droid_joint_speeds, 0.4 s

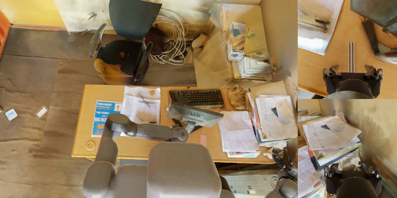R joints 77 -64 -93 87 34 -27 -23, 236 -758 140, 69 -38 -62, -48 -88 0, 80. L joints 5 -88 78 -80 -144 -17 -72, 316 -118 15, 15 4 -99, 27 -96 0, 89. Camera 13 33 1465, 38 1 -93, 4 -100 0

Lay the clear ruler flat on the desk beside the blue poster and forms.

[0.00, 0.00, 0.00, 0.00, 0.00, 0.00, 0.00, 0.10, 0.02, -0.01, 0.01, 0.03, 0.01, 0.00, 0.01, 0.47]
